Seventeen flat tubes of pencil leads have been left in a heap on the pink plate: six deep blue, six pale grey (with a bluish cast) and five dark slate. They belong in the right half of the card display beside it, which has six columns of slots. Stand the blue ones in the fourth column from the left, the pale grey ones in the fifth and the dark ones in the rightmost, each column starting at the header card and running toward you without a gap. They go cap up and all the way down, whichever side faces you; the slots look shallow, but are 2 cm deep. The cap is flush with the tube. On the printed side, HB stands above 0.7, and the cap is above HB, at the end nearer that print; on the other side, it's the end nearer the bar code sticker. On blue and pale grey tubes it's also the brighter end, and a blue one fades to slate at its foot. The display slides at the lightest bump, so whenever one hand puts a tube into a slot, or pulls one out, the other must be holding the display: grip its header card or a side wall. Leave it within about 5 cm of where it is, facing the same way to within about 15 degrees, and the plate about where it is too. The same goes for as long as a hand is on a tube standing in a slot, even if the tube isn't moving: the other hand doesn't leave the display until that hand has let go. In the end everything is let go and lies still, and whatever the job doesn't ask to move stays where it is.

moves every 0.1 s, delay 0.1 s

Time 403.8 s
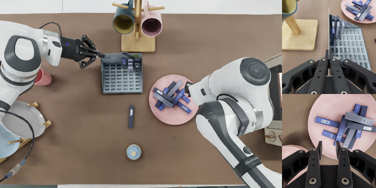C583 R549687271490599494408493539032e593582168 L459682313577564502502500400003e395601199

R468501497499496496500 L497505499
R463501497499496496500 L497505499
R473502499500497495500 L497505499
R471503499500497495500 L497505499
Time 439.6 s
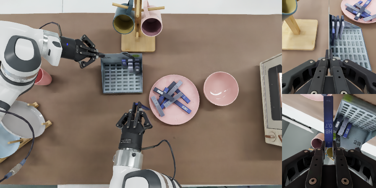C583 R494671264515538591410543497018e578583162 L459682313577564502502500400003e395601199

R482500496508497492490 L497504499
R485500497507498493490 L497504499
R488499498506498493490 L497504499
R488498497506498492490 L497504499
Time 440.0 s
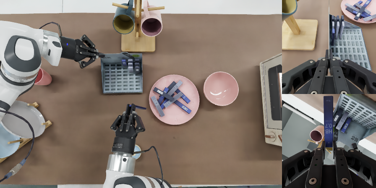C583 R489670262516529594414551499018e574586166 L459682313577564502502500400003e395601199

R487499495506498492490 L497504499
R487499495506498491490 L497504499
R486499495505498491490 L497504499
R488500496504498492490 L497504499
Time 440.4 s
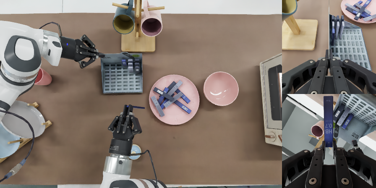C583 R487669261517522596416554503018e571587168 L459682313577564502502500400003e395601199

R491501498502498493490 L497504499
R494501499501498494490 L497504499
R496501499501498495490 L497504499
R497500499501498495490 L497504499
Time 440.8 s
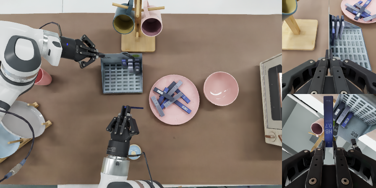C583 R485669261517519597418556503018e570588169 L459682313577564502502500400003e395601199

R497501499501498495490 L497504499
R498501499501499496490 L497504499
R499502499 L497504499
L497504499
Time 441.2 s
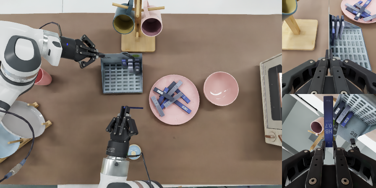C583 R484669261517518597419559503018e569588169 L459682313577564502502500400003e395601199

L497504499
L497504499
L497504499
L497504499
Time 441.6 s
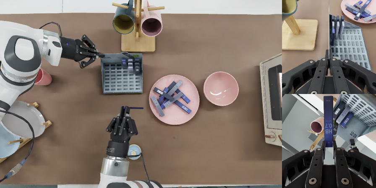C583 R484669261517518597420560503018e568589169 L459682313577564502502500400003e395601199

L497504499
L497504499
R500500500e500499499 L497504499
R500503500e498500496 L497504499
R500506499499500499490e495500493 L497504499
R500509499e492500489 L497504499
R499511498498499499490e490499485 L497504499
R501510497e490498481 L497504499
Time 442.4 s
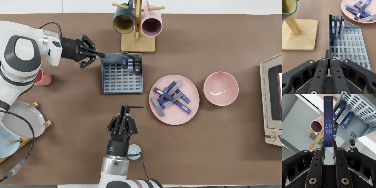C583 R484670261517516597422562503018e566589168 L459682313577564502502500400003e395601199

R503506496497501501490e492497478 L497504499
R504501495497502503490e495496476 L497504499
R505495495497502504490e498494475 L497504499
R506492495497502506490e502493476 L497504499
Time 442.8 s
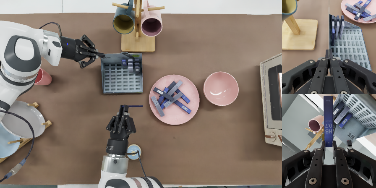C583 R482672262515514598424565503018e562590163 L459682313577564502502500400003e395601199

R508490495496503507490e506492478 L497504499
R509491494495503507490e508491482 L497504499
R509494494495503507490e510492488 L497504499
R509499494495502506490e510493493 L497504499
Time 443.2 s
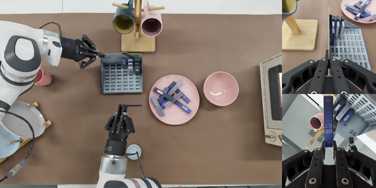C583 R482669262515513598423564504018e560589158 L459682313577564502502500400003e395601199

R510503495495502506490 L497504499
R510505495494502505490 L497504499
R510505495494502505490 L497504499
R510504494495502505490 L497504499
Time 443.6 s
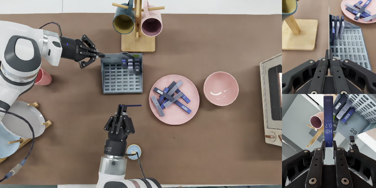C583 R482668262515513598423563504018e561589157 L459682313577564502502500400003e395601199

R509502495496502505490 L497504499
R508501495497501504490 L497504499
R507502496 L497504499
R505502497 L497504499
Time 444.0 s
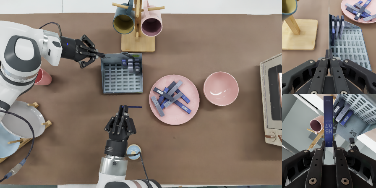C583 R483668261516517597420560503018e562588156 L459682313577564502502500400003e395601199

R503502498 L497504499
L497504499
L497504499
R498500501 L497504499
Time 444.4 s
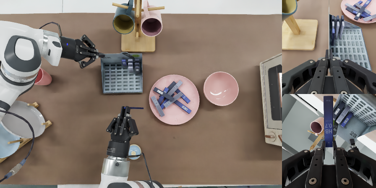C583 R484669260516518597420559502018e563587156 L459682313577564502502500400003e395601199

R498500501 L497504499
R498500501 L497504499
R498500501 L497504499
R498500501 L497504499
R498500501 L497504499
R498500501 L497504499
R498500501 L497504499
R498500501 L497504499
R499500501 L497504499
R499500501 L497504499
R499500501 L497504499
R499500501 L497504499
R496496514503500506490 L497504499
R493492526505499513490 L497504499
R490489538506498519490 L497504499
R487488545507496521490 L497504499
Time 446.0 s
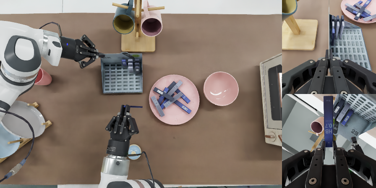C583 R484667263515518597415553504018e563587156 L459682313577564502502500400003e395601199

R487489549507495522490 L497504499
R486489549507495522490 L497504499
R486490548507495523490 L497504499
R485490547507495523490 L497504499
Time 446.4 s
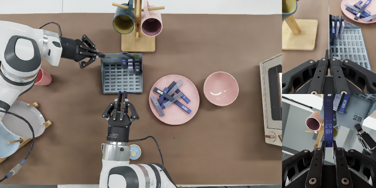C583 R482663275509514599405531504018e563589160 L459682313577564502502500400003e395601199

R484490547507494523490 L497504499
R484490547506494522490 L497504499
R487496545504495515490 L497504499
R490501542503496508490 L497504499
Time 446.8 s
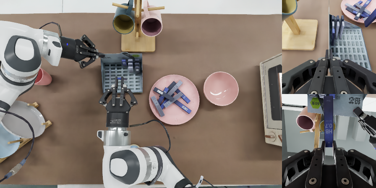C583 R479659287503510599400507502018e560591164 L459682313577564502502500400003e395601199

R491511537502497503490 L497504499
R492518533502497501490 L497504499
R492526526 L497504499
R493531522 L497504499
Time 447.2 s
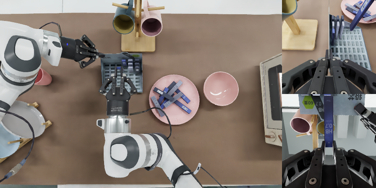C583 R479661296501509600400502501018e557595168 L459682313577564502502500400003e395601199

R493533518 L497504499
R494533516501498499490 L497504499
R495523513 L497504499
R497519513501498498490 L497504499
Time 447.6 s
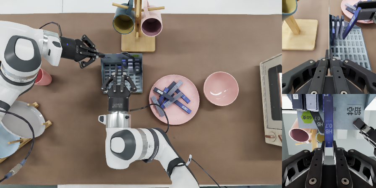C583 R478671299501509600400502501018e552599171 L459682313577564502502500400003e395601199

R498516513502498497490 L497504499
R500514512502498497490 L497504499
R500514512502498497490 L497504499
R501512511502499497490 L497504499
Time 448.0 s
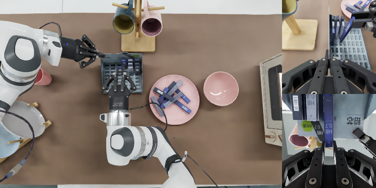C583 R478676300502509600400504501018e550602172 L459682313577564502502500400003e395601199

R500511511502499497490 L497504499
R500508511502499497490 L497504499
R500508510502499497490 L497504499
R500508510502499497490 L497504499
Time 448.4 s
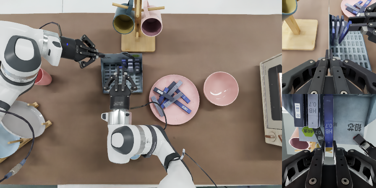C583 R479680301502510600400506501018e549603173 L459682313577564502502500400003e395601199

R500508509502499497490 L497504499
R500506509502499498490 L497504499
R499503509502498498490 L497504499
R499501508502498498490 L497504499
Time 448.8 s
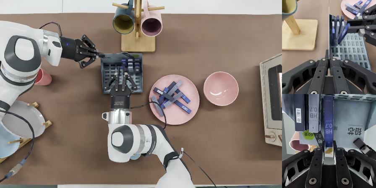C583 R479682302502510600400508502018e548605174 L459682313577564502502500400003e395601199

R499500508502498498490 L497504499
R499500508502498499490 L497504499
R499500508502498499490 L497504499
R500501507 L497504499
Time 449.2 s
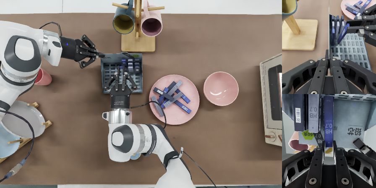C583 R479682302502509600400508501018e548605174 L459682313577564502502500400003e395601199

R499502505 L497504499
R498502502 L497504499
R497501499 L497504499
R498500498 L497504499
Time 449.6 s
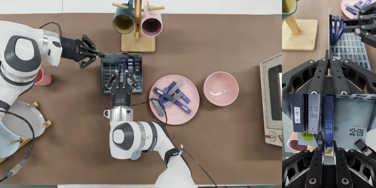C583 R479682304501507600400509500018e548606175 L459682313577564502502500400003e395601199

R499500498 L497504499
L497504499
L497504499
L497504499
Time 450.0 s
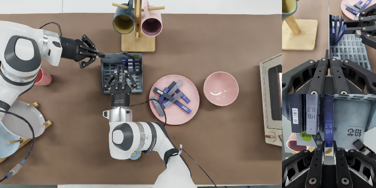C583 R478682304500508600400509500018e547606175 L459682313577564502502500400003e395601199

L497504499
L497504499
L497504499
L497504499
L497504499
L497504499
L497504499
L497504499
L497504499
L497504499
L497504499
R502501499 L497504499
R503504499 L497504499
R503507499 L497504499
R503510499 L497504499
R503510499 L497504499
R503509499 L497504499
R502507499 L497504499
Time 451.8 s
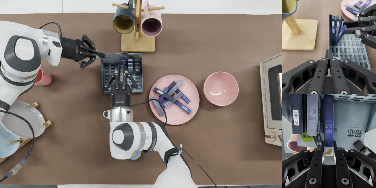C583 R479683304500508600400508500018e547606175 L459682313577564502502500400003e395601199

R502506499 L497504499
R502505497 L497504499
R502505495 L497504499
R502504493 L497504499
R502504491 L497504499
R500504492500500501490 L497504499
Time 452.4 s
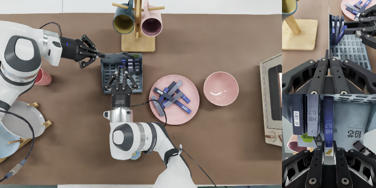C583 R479683303500508600400508500018e547606175 L459682313577564502502500400003e395601199

R499504493500500503490 L497504499
R498504495500500505490 L497504499
R497504496500499506490 L497504499
R497503496500499505490 L497504499
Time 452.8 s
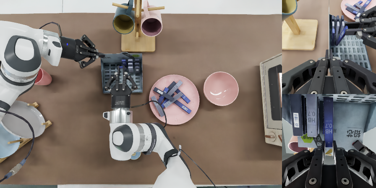C583 R479684302500507600400505500018e547606175 L459682313577564502502500400003e395601199

R496503496500499504490 L497504499
R498504496499499503490 L497504499
R501504497499498503490 L497504499
R503505497499498502490 L497504499
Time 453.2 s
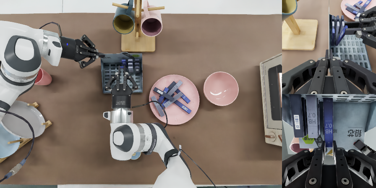C583 R479684303501507600400502500018e547606175 L459682313577564502502500400003e395601199

R503505497 L497504499
R503503497 L497504499
R503502498498499501490 L497504499
R503502499497499501490 L497504499
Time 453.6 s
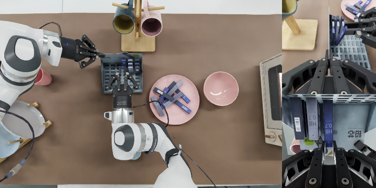C583 R480685302499507600400501499018e547606175 L459682313577564502502500400003e395601199

R504501500497499501490 L497504499
R503501499497499501490 L497504499
R503500499 L497504499
R502500499 L497504499
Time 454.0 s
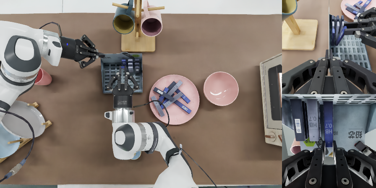C583 R480685303499508600400500499018e548606176 L459682313577564502502500400003e395601199

R502500498 L497504499
R502500498 L497504499
R502500498 L497504499
R502500497 L497504499
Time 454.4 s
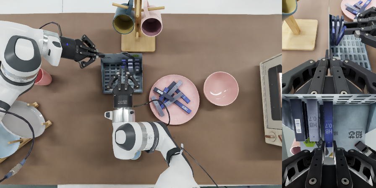C583 R480685303499509600400499499018e548605176 L459682313577564502502500400003e395601199

R502500497 L497504499
R501500498 L497504499
L497504499
L497504499
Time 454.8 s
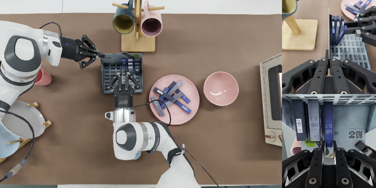C583 R480685303498510599400499498018e549605175 L459682313577564502502500400003e395601199

L497504499
L497504499
R500500503496500500490 L497504499
R500501507492500501490 L497504499
R500501511487500500490 L497504499
R500501514484501500490 L497504499
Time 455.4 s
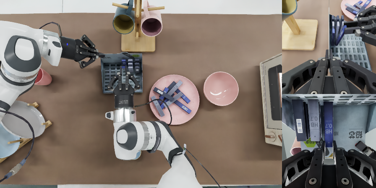C583 R481685303497513599400499497018e550604176 L459682313577564502502500400003e395601199

R499501513487502499514 L497504499
R499501511492502499510 L497504499
R498502508496503499510 L497504499
R498503507498503499505 L497504499
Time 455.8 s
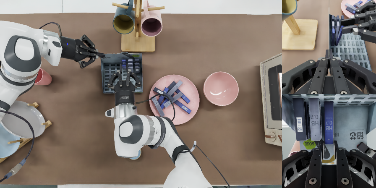C583 R481685305496523597400498496026e552602177 L459682313577564502502500400003e395601199

R497503506498503499500 L497504499
R497503506498503499500 L497504499
R496502507 L497504499
R496502507 L497504499
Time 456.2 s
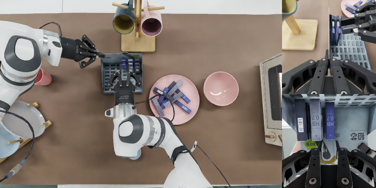C583 R481685305498524597400498498028e552602177 L459682313577564502502500400003e395601199

R497503506 L497504499
R498505505 L497504499
R499505503 L497504499
R499503501 L497504499
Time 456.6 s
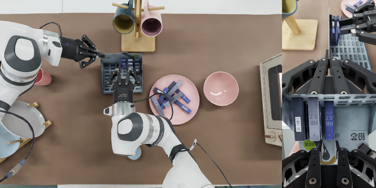C583 R481685306499525597400499499028e552603178 L459682313577564502502500400003e395601199

R500490488498500502500 L497504499
R501480476496501504500 L497504499
R503474470491503509500 L497504499
R506469467486505513500 L497504499
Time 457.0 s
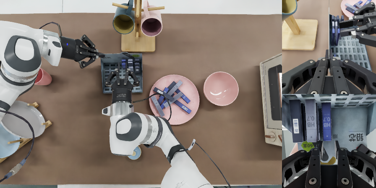C583 R479685305500527596400496501028e552603178 L459682313577564502502500400003e395601199

R513473469483506516500 L497504499
R520478472482508517500 L497504499
R525486476483509518500 L497504499
R527492478483511518500 L497504499
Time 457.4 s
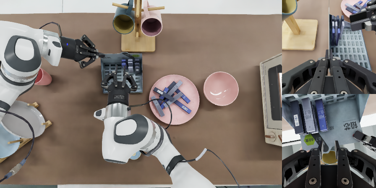C583 R479678300502541591402481511028e557598175 L459682313577564502502500400003e395601199

R527496478484512518500 L497504499
R526498478484513517500 L497504499
R526499478485514517500 L497504499
R526499479485515516500 L497504499
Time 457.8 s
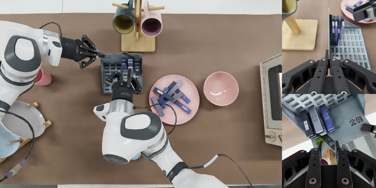C583 R484677298505556583410466529028e562594175 L459682313577564502502500400003e395601199

R527500479486516516500 L497504499
R527501479486516515500 L497504499
R528502479487518514500 L497504499
R529503478487519513500 L497504499
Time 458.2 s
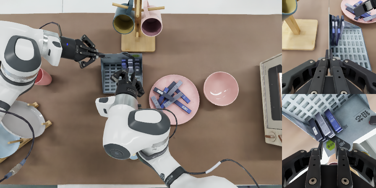C583 R488678296507569572424457548028e565593175 L459682313577564502502500400003e395601199

R529504478487520512500 L497504499
R529504478487521511500 L497504499
R528504479487522510500 L497504499
R527504480488522510500 L497504499
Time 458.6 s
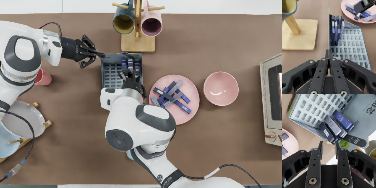C583 R494681293510579560442456568028e567592175 L459682313577564502502500400003e395601199

R526503482489523509500 L497504499
R525503483489525509500 L497504499
R524503484490526508500 L497504499
R523504485490527507500 L497504499
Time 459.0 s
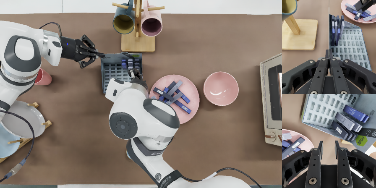C583 R500684289514588546462462584028e568591175 L459682313577564502502500400003e395601199

R522505486491528506500 L497504499
R521507487491528505500 L497504499
R520510489491529504500 L497504499
R520512490491529502500 L497504499
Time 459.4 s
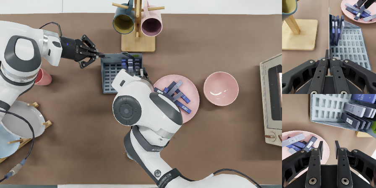C583 R506686285518593532487470595028e569592177 L459682313577564502502500400003e395601199

R519513492491529501500 L497504499
R519513493491529500500 L497504499
R519513493492530499500 L497504499
R520513494492530498500 L497504499
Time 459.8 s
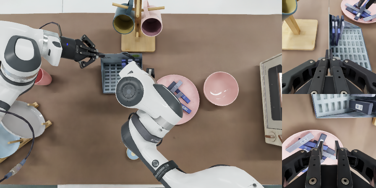C583 R510690282521596516512481597028e567594180 L459682313577564502502500400003e395601199

R520514494493530496500 L497504499
R520515494493530495500 L497504499
R518520495494527495500 L497504499
R515523497496522495500 L497504499
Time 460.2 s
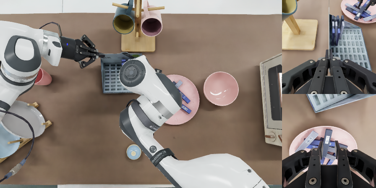C583 R515694280525597500537490592028e565598184 L459682313577564502502500400003e395601199

R512519499498516495500 L497504499
R509517499500511496500 L497504499
R507513498501508496500 L497504499
R506510498501506497500 L497504499
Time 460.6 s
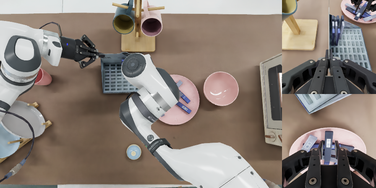C583 R517702280527596493548493588028e563602188 L459682313577564502502500400003e395601199

R506506499502506497500 L497504499
R505505500502505498500 L497504499
R505506500502505498500 L497504499
R505507500502505498500 L497504499
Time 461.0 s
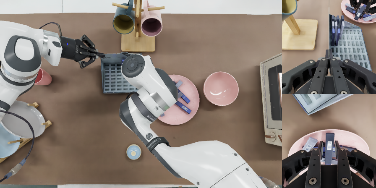C583 R517705279527596492548493587028e562604189 L459682313577564502502500400003e395601199

R505506501503505498500 L497504499
R505507501503505498500 L497504499
R505507500503505498500 L497504499
R506505500502505498500 L497504499
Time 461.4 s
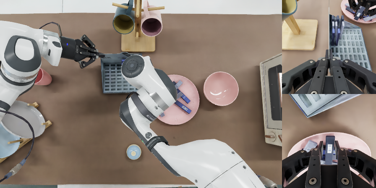C583 R517707280527596492548493587028e562604190 L459682313577564502502500400003e395601199

R506503499502505498500 L497504499
R506501499502505498500 L497504499
R506499500503505498500 L497504499
R506499500503505498500 L497504499
